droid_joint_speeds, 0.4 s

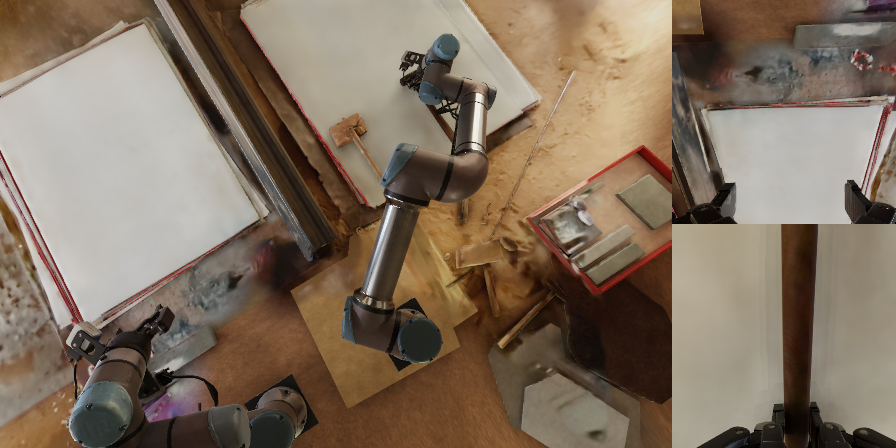R joints 42 -23 51 -124 -82 -46, 711 -745 2, 18 1 -98, 0 100 1, 21. L joints 71 -127 112 -102 -81 -15, 373 282 518, 48 1 -88, 0 100 1, 87. Camera 196 -87 1408, 16 -9 -98, -52 -86 0

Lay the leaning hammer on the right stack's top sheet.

[0.00, 0.01, -0.01, 0.00, 0.00, 0.00, 1.00, 0.00, 0.00, 0.00, 0.00, 0.00, 0.00, 0.00]
